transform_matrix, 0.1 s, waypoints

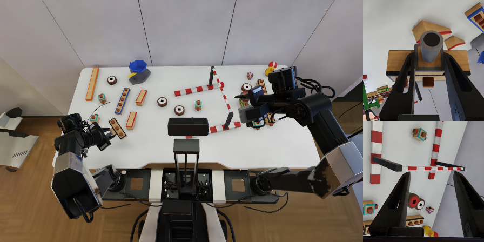R 207 -180 280, 44 56 -70, 68 30 66, 48. L 170 330 97, 56 -26 -79, 74 59 33, 31. Camera -173 1 859, 47 3 -88, 3 -100 -2
right matrix: -0.583 0.684 0.439 0.207 0.773 0.301 0.558 -0.180 0.249 0.665 -0.704 0.280; gripper: 0.048
left matrix: -0.381 0.737 0.559 0.170 0.765 0.591 -0.257 0.330 -0.520 0.329 -0.788 0.097; gripper: 0.031

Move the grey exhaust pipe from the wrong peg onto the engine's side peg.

right matrix: -0.588 0.680 0.439 0.207 0.771 0.305 0.560 -0.181 0.247 0.667 -0.703 0.280
left matrix: -0.773 0.473 0.422 0.156 0.423 0.881 -0.211 0.378 -0.472 0.015 -0.882 0.059; gripper: 0.000
